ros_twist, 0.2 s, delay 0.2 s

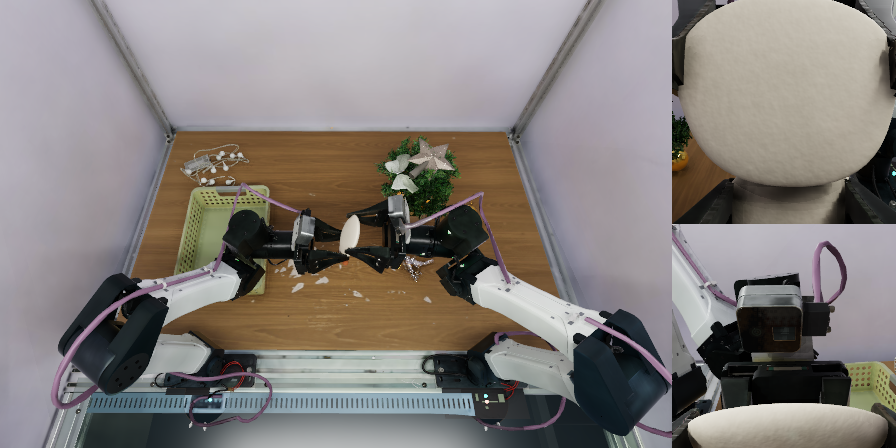R 197 -12 288, 6 99 9, 100 -6 -1, 68. L 197 7 238, -5 -100 6, -100 5 2, 43. Camera -112 19 849, 51 0 -86, 0 -100 0

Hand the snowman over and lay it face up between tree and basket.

right_twist: {linear: {x: 0.000, y: 0.000, z: 0.000}, angular: {x: 0.00, y: 0.04, z: 0.00}}
right_gripper: {position: 0.060}
left_twist: {linear: {x: 0.000, y: 0.000, z: 0.000}, angular: {x: 0.00, y: 0.00, z: 0.00}}
left_gripper: {position: 0.066}
